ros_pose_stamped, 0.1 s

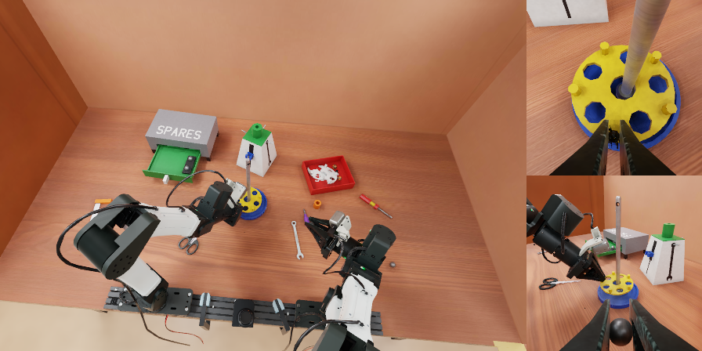R 211 -168 187, 56 82 -7, 82 -57 -1, 17. L 314 58 55, 62 -34 -71, -49 -87 -1, 8. Camera -132 -47 920, 55 3 -83, 9 -100 2
right_pose: {position: {x: 0.2110, y: -0.1680, z: 0.1868}, orientation: {x: -0.648, y: -0.338, z: -0.602, w: 0.320}}
right_gripper: {position: 0.0166}
left_pose: {position: {x: 0.3142, y: 0.0584, z: 0.0550}, orientation: {x: 0.892, y: -0.238, z: 0.372, w: 0.094}}
left_gripper: {position: 0.0084}

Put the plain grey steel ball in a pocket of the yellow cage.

right_pose: {position: {x: 0.2109, y: -0.1679, z: 0.1870}, orientation: {x: -0.648, y: -0.339, z: -0.602, w: 0.321}}
right_gripper: {position: 0.0018}
left_pose: {position: {x: 0.3149, y: 0.0623, z: 0.0494}, orientation: {x: 0.897, y: -0.234, z: 0.365, w: 0.091}}
left_gripper: {position: 0.0000}
